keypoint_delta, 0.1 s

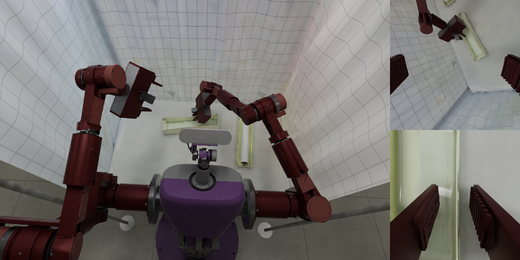R 5 1178 692, -39 92 0, -9 -4 100, 27. L -147 659 469, 35 83 43, -42 55 -72, 90. Camera 1235, 0 89 46, 100 -1 0

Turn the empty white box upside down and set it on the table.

R500500500498499528502501474 L500500500502498503498502497
